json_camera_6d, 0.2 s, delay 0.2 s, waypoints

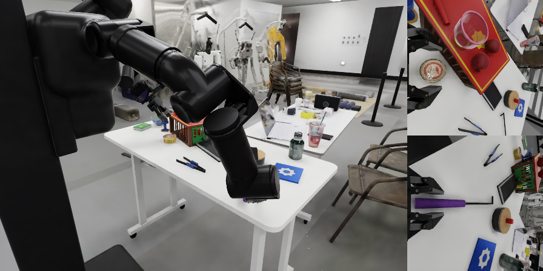R 151 206 902, 1 33 94, 100 0 -2, 38. L -202 -100 1370, 64 73 24, -12 39 -91, 69. Camera 542, 0 -93 -36
{"right": {"position": [0.151, 0.206, 0.902], "rotation": [0.007, -0.945, 0.328, 1.000, 0.002, -0.015], "gripper": 0.038}, "left": {"position": [-0.202, -0.100, 1.370], "rotation": [0.763, -0.552, -0.336, -0.116, 0.394, -0.912], "gripper": 0.069}}

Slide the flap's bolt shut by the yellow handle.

{"right": {"position": [0.149, 0.206, 0.903], "rotation": [0.001, -0.944, 0.331, 1.000, -0.002, -0.009], "gripper": 0.044}, "left": {"position": [-0.236, -0.117, 1.410], "rotation": [0.757, -0.586, -0.288, -0.048, 0.390, -0.920], "gripper": 0.070}}
